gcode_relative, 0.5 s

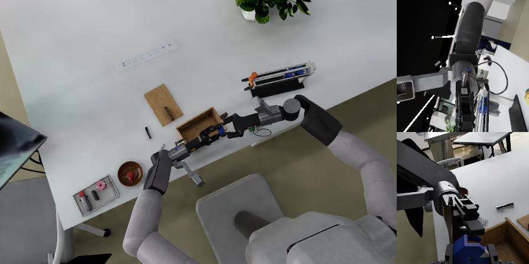R 442 -5 185, 17 96 -21, 94 -22 -25, 37. L 445 12 181, 9 -99 13, -29 -15 -94, 51. Camera 283 172 1120, 20 -9 -98, -41 -91 0

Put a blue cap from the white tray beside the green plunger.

T1 G91 G1 X-2.3 Y-11.1 Z-16.9 A-4.2 B0.0 C-0.1 S24.2
T2 G91 G1 X11.1 Y68.7 Z-14.5 A0.1 B0.0 C-0.3 S51.6
